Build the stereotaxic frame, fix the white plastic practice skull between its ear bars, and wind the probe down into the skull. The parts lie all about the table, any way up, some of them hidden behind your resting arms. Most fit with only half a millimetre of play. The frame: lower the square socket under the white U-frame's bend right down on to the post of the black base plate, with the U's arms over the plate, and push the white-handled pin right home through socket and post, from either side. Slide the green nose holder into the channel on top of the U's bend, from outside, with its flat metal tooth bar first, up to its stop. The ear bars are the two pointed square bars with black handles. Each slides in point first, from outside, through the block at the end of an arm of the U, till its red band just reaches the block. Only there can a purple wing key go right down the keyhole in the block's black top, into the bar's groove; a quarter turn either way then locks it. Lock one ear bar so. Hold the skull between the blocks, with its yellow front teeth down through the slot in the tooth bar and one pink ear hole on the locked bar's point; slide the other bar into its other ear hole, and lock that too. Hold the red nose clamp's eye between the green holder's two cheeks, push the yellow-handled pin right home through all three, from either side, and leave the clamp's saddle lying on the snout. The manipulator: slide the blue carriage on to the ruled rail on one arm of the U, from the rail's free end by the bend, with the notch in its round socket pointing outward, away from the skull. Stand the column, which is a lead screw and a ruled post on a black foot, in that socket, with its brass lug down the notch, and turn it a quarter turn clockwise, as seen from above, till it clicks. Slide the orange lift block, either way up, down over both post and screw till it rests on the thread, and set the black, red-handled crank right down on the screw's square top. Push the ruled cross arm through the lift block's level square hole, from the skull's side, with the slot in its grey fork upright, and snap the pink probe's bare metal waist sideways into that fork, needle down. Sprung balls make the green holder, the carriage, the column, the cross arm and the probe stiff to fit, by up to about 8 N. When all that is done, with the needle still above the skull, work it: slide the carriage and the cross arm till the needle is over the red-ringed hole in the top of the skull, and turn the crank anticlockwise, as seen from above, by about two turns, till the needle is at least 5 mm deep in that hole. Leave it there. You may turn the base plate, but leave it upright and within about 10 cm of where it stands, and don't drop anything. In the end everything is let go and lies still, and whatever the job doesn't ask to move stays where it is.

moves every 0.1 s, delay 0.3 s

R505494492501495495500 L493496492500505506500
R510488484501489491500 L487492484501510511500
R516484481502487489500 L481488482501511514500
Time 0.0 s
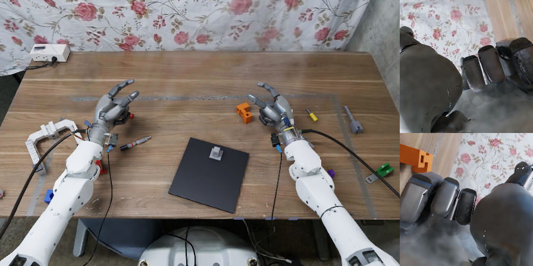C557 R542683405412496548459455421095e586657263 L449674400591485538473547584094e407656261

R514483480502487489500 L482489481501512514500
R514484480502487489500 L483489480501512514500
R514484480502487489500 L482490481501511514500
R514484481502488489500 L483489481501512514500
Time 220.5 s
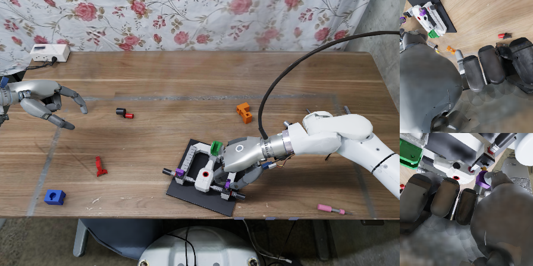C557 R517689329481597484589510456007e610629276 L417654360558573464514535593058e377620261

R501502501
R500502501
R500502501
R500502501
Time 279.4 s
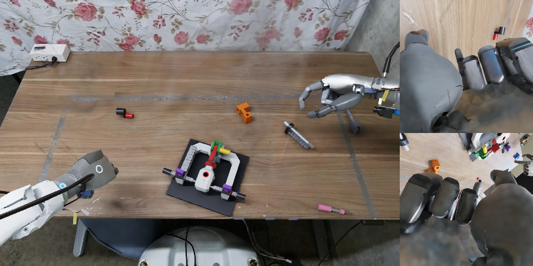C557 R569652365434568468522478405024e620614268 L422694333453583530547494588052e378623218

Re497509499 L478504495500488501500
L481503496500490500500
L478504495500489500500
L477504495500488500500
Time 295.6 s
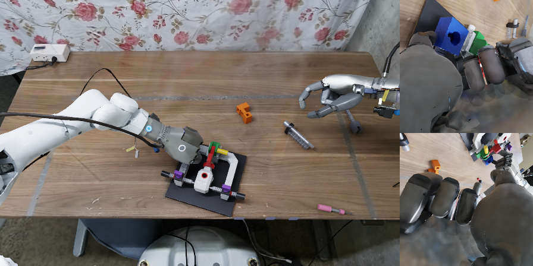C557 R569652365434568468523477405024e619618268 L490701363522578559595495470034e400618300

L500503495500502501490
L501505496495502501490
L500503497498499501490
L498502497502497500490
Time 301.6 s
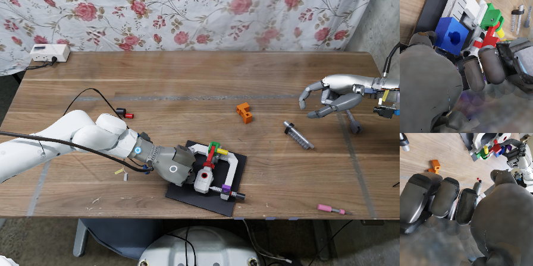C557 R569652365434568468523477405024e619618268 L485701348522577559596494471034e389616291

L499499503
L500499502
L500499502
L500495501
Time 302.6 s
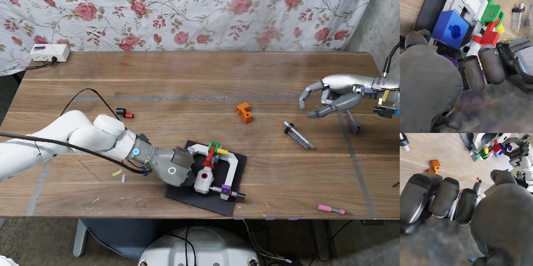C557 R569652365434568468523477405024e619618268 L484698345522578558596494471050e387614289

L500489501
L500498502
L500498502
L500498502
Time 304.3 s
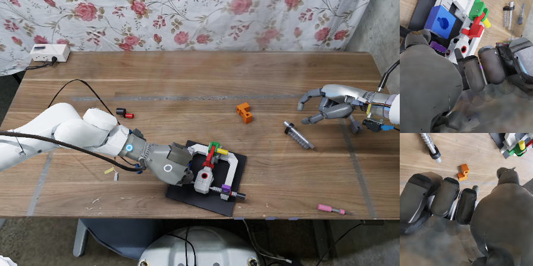C557 R573667373440580492485479403043e622615255 L483689343522578559596494471050e384610286

R500521511501516493500
R501522511501515492500
R500524510501515492500
R499525510501515492500e488526511
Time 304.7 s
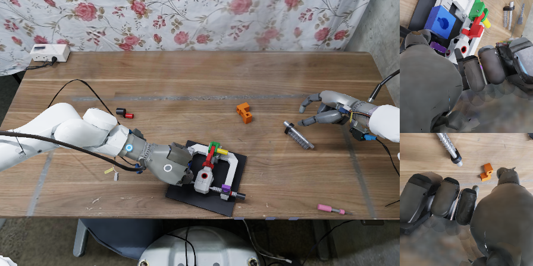C557 R576677378451587507459484410043e621620252 L483689343522578559596494471050e384610286

R499526510501515492500e484530516
R497523510500514493500
R497519508500512494500
R497515507500509495500
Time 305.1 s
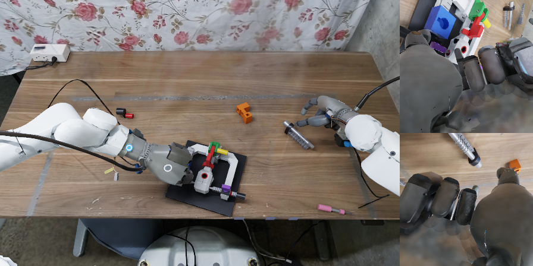C557 R578687383465592519438492422043e617628255 L483689343522578559596494471050e384610286

R498510503500505497500
R500507504500504498500
R502507505501505497500
R501508504500505497500
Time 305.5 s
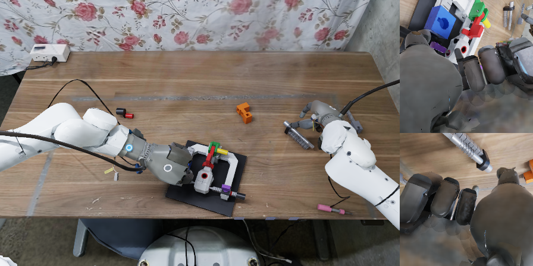C557 R578693385475594523428497431043e611636261 L483689343522578559596494471050e384610286

R500508503500504498500
R501506504500504498500
R501507504500504498500
R501506504500504498500
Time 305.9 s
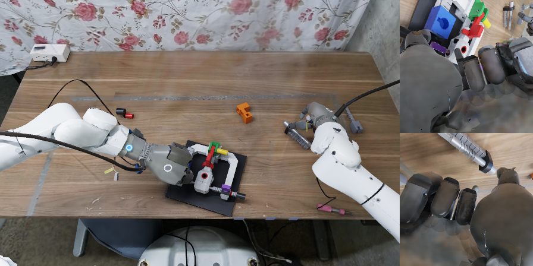C557 R579696387480595525423500436043e608639264 L483689343522578559596494471050e384610286

R501504502500503498500
hold
hold
hold
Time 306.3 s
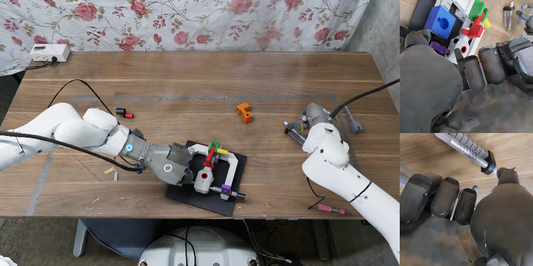C557 R579699388484595526420502440043e605641266 L483689343522578559596494471050e384610286

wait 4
R499508503
R497515505
R496516503
R498513503
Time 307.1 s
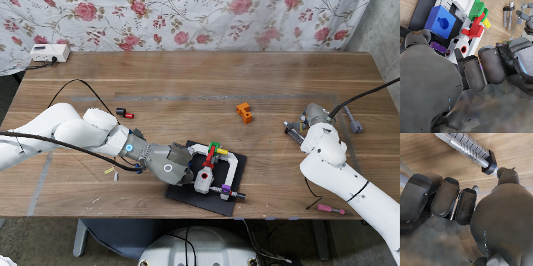C557 R579699388484595526419503441043e604642267 L483689343522578559596494471050e384610286

R499510503
R498509502499499501500
R498508502
R499507502
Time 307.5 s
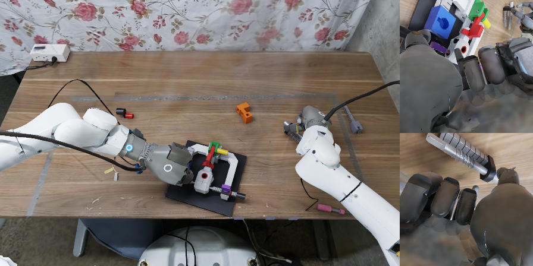C557 R578705390484595526419503441043e602644268 L483689343522578559596494471050e384610286

R498506501
R498506501
R499506501
R499504501
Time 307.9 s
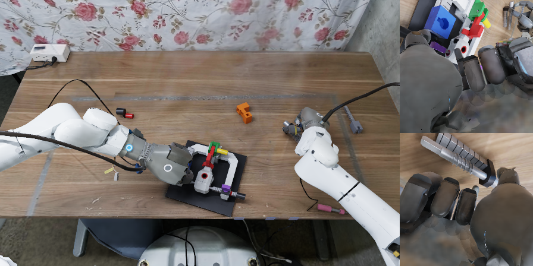C557 R578708390483595525420502440043e601645268 L483689343522578559596494471050e384610286

hold
R499500500500500500460
R499499500501500500460
R499500500500500500477
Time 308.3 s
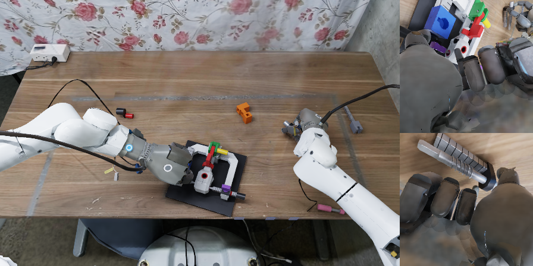C557 R578709390483595525420502440043e600645268 L483689343522578559596494471050e384610286

R500500500500500500477
R500500500500500500477
hold
hold
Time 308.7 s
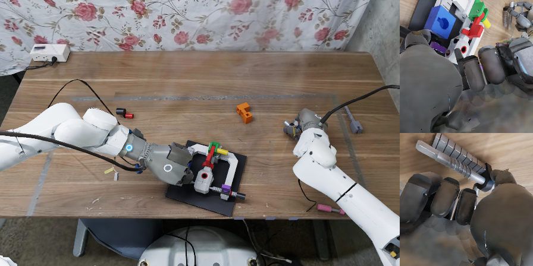C557 R577709391483595525420502440025e600645268 L483689343522578559596494471050e384610286

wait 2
R500497500
R500493500
R500484500
R501476501
R501464503
R500458503
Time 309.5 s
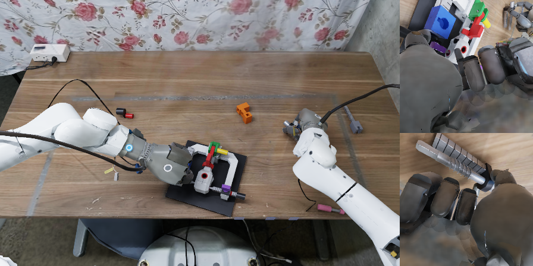C557 R577707390483596524420501440025e601644269 L483689343522578559596494471050e384610286

R500470504
R499487503
hold
hold
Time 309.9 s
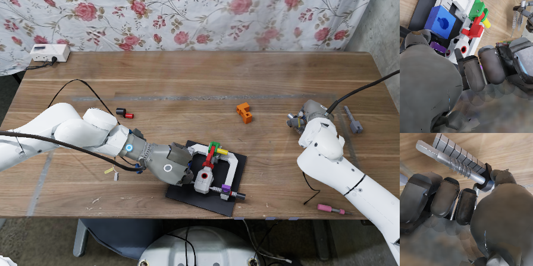C557 R577694391484595526420502440025e604640270 L483689343522578559596494471050e384610286

hold
R495497499504499496490 L501485496500499501480
R489494498507497493490 L503471492500497501480
R482497495507496493490 L503463491502497501493
R482499494507496492490 L502464492502497502500
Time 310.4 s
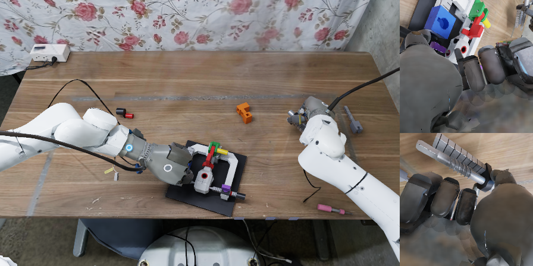C557 R578693391486595528420506440025e604640270 L483687342521578558596495472041e383608286

R482498495508496492490 L503463492501497502500
R482498494508496492490 L504462494502497502500
R482499494507496492490 L503463496502496503500
R483498494507496492490 L503463496502495503500
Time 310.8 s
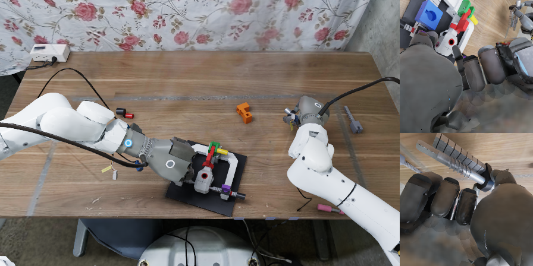C557 R572690390495592539425522438025e603643268 L485673338517578560597496477031e381603285

R483498495507496492490e490512491 L504463497502496503500
R483498495507496492490e490513490 L504464497502496503500
R482502494506496493490 L505463498502495503500
R484500495507495492490 L505464498502494503500e504488508
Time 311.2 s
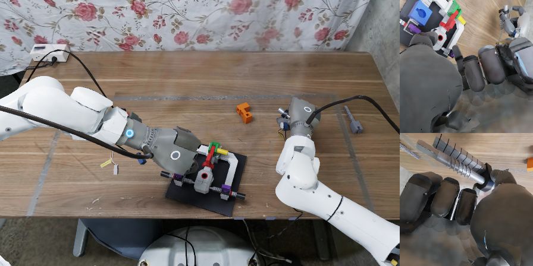C557 R566687389505586550432539438025e601646266 L487658336510578561599500484031e381597286

R484498495507495492490 L505464500502494503500e506488511
R484499495507495492490 L506463502503494504500
R483499495507495492490e490511490 L507462504503493504500
R484499495507495492490e489511489 L508464506502492504500
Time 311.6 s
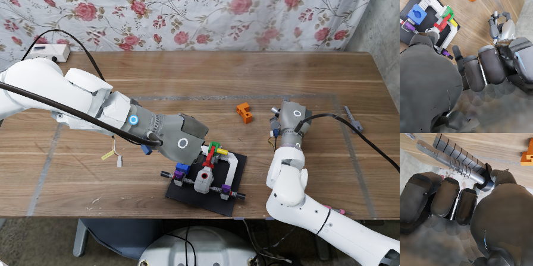C557 R561685387511580560441553440025e597650263 L489644335501578562600504493031e383590290

R485502495506496492490 L508466508502491504500
R487498496507496491490 L508466509502491505500
R483497496507494491490 L509469514502489506500
R482495496508494490490e492507492 L511471521503487506500
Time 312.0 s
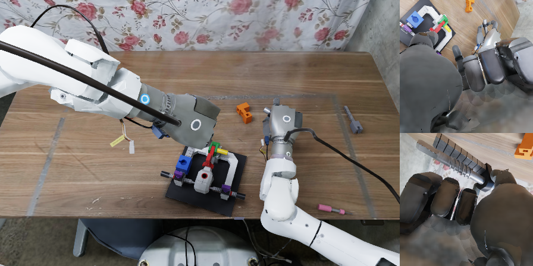C557 R555683386516571569452566443025e595652260 L492629337489576564599510505031e388582295

R486497497507495492490e491508490 L508480517502490505500
R487501496506495492490 L509490521501490505500
R487496497508495490490 L510496530501487506500e530492520
R486497497506495493490 L508498523501490505500e524495515
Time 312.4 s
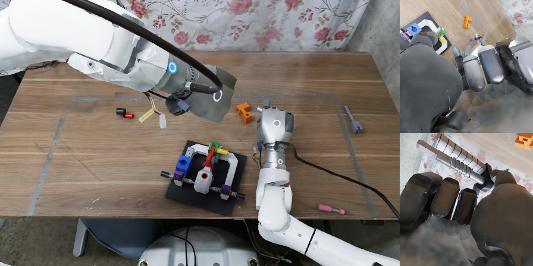C557 R547680384517560578465578448025e593654259 L496617343474573563596517520031e396573303

R487498497505495493490 L507505523501492504500
R487495498506495491490e496504495 L507512529501491504500
R486495498506494491490e495504495 L507516531500490504500
R488499497505495492490 L504522527500492504500
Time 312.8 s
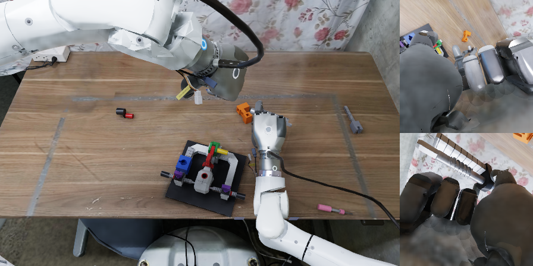C557 R543679383519550584478586454025e592655257 L500616353460570560591523534031e406570309

R489496497507495491490 L503527526500494503500
R486496497507494491490 L502530524499494503500e515504507
R483495497507493490490 L501519514499496502500e509498503
R481493497508492488490 L498507505
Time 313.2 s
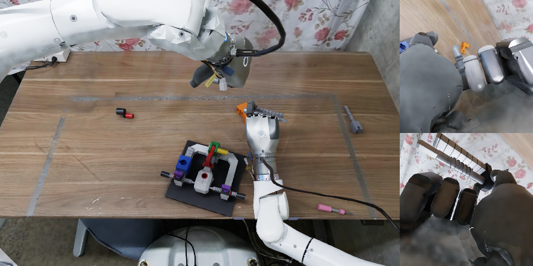C557 R538676382517539590493592461025e591656257 L502623365450566556586527544031e414571313

R479492497509491486490
R480493496509491486490
R480493496508491487490
R480493497508491486490
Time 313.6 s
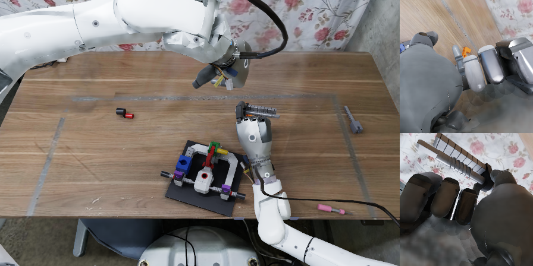C557 R530673380512525596512596473025e592655259 L502628369447566554584528547031e417571315

R480492497508490486490
R480493497508490486490
R480492497508491486490e506493508 Le499494498
R480492497507491486490 Le499493498
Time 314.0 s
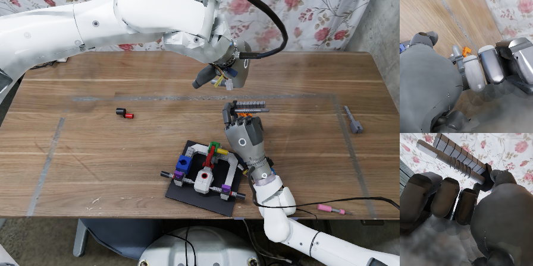C557 R522669378503512599533594488025e594652263 L502628369447566554584528547031e417571314

R482492498507491486490
R482490499507491487490
R480490497507490486490
R480490497507490486490
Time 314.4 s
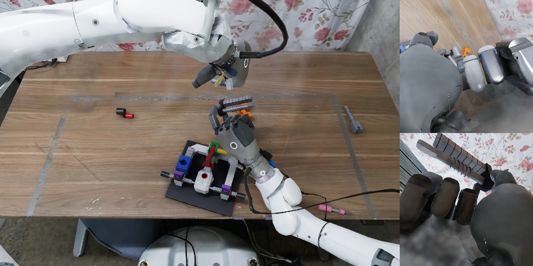C557 R513666376490501600552585504025e597648266 L502628369447566554584528547031e417570314

R480489498506490486490
R479489497506491486490
R480488497506491486490
R479489496506490486490
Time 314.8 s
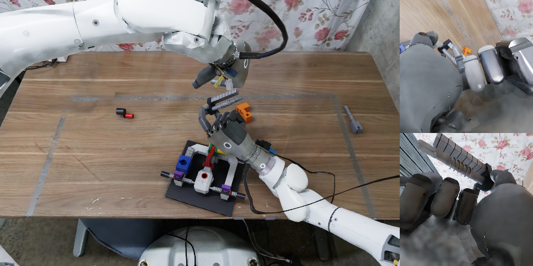C557 R505663375476495597566572520025e601643271 L502628369447566554584529547031e417570314

R481489497505491487490
R483490498504493489490
R486491498503494491490
R492494499502496495490
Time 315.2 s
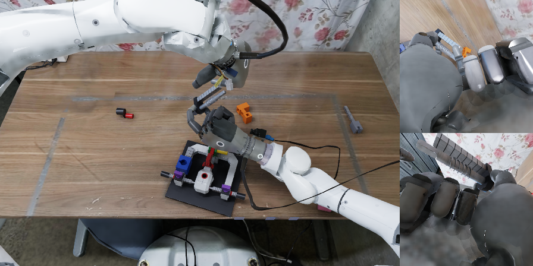C557 R497660373462494592576555535025e605636276 L502628369447566554584528547031e417569314

R494496499502497496490
R493498498502497495490
R493496498502497495490
R493495499502497495490
